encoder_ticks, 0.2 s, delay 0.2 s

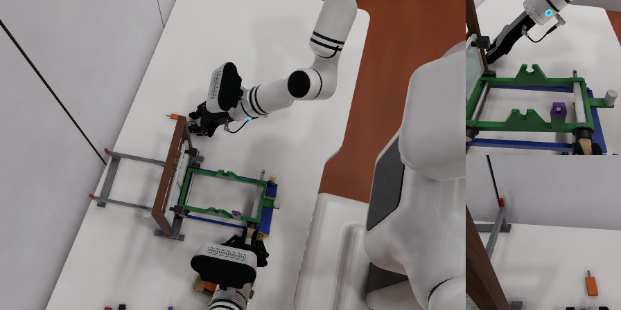R joints 51 97 4 79 -6 -51 -62, 442 -147 21, 70 9 -71, 13 -99 0, 28. L joints -16 -85 -54 -81 -106 54 264, 247 79 69, 1 -75 -66, -99 -7 7, 13. Camera 227 260 949, 11 -36 -93, -96 -29 0
2625,3154,2098,2947,1978,1466,1338,28,1867,1078,1433,1126,844,2667,5050,13

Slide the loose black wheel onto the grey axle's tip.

2628,3162,2100,2927,1979,1480,1339,28,1867,1078,1433,1126,844,2667,5050,0
